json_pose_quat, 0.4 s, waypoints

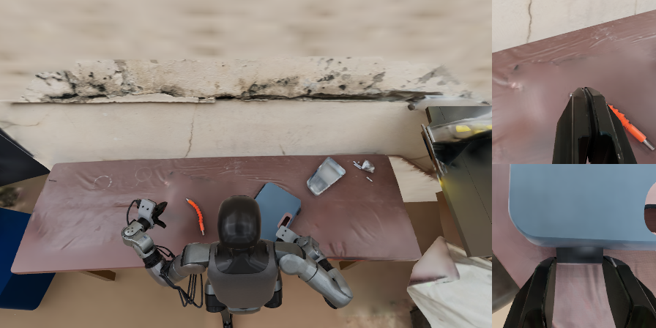R 109 -169 38, 29 40 -87, 82 -57 0, 32. L 221 297 186, 81 -45 -38, -48 -88 2, 0. Camera -175 7 1139, 52 -2 -86, -1 -100 2
{"right": {"position": [0.109, -0.169, 0.038], "rotation": [0.118, -0.858, -0.446, -0.228], "gripper": 0.032}, "left": {"position": [0.221, 0.297, 0.186], "rotation": [0.145, 0.805, -0.198, 0.539], "gripper": 0.000}}

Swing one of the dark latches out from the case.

{"right": {"position": [0.107, -0.173, 0.036], "rotation": [0.114, -0.861, -0.443, -0.221], "gripper": 0.054}}
